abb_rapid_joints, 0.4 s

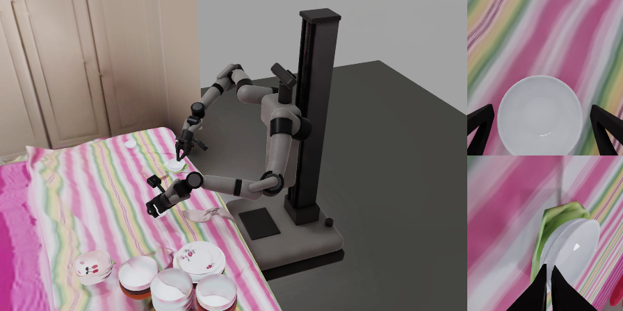R joints -12 89 -23 -138 -32 -12 -27, 470 -160 35, 49 49 -72, 41 60 68, 4. L joints -34 38 -22 -97 12 44 -56, 629 146 40, 33 -58 -74, -87 -50 0, 88. Torso joints 240. Base. Camera 800 1586 1258, -27 -78 -56, -95 32 0
T_ROB_R: MoveAbsJ [-11.9,89.1,-22.5,-137.8,-31.7,-11.9,-27.1], vmax, fine, tool0;
T_ROB_R: g_MoveTo 3.6;
T_ROB_L: MoveAbsJ [-33.7,38.1,-22.3,-96.7,11.9,43.9,-55.8], vmax, fine, tool0;
T_ROB_L: g_MoveTo 88.2;
Set_torso [240.0];
Set_base [0.0,0.0,0.0];

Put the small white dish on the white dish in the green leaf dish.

T_ROB_R: MoveAbsJ [-12.0,89.0,-22.5,-137.9,-31.4,-11.6,-27.2], vmax, fine, tool0;
T_ROB_R: g_MoveTo 18.6;
T_ROB_L: g_MoveTo 90.0;
